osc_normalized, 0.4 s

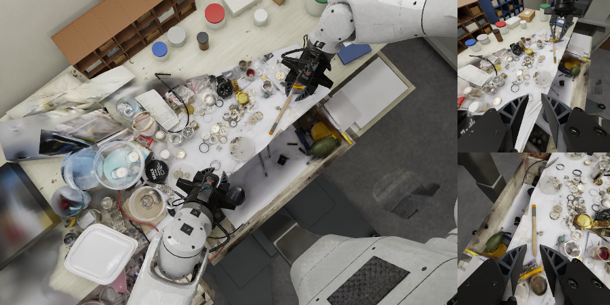R 353 -278 51, -18 47 -86, 94 35 0, 25. L 313 47 121, 30 -56 -77, -89 -46 -1, 33. Camera 262 51 895, 9 -8 -99, -64 -77 0

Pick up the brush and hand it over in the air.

[-0.008, 0.028, -0.034, 0.000, 0.000, 0.000, 0.40, 0.004, -0.002, 0.005, 0.000, 0.000, 0.000, 0.16]
